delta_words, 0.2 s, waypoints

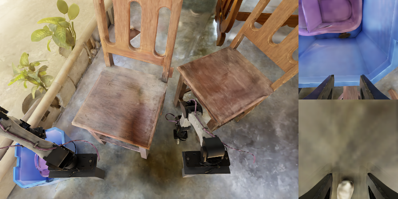R 229 1350 390, 0 100 -1, 100 0 0, 39. L -620 1012 273, -2 100 4, -26 -4 96, 29. Camera 1367, 0 88 47, 100 0 0

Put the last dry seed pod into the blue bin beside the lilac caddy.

R left 4 near 14 tipnear 1 cw 3 open 1 L right 0 tipaway 0 open 1
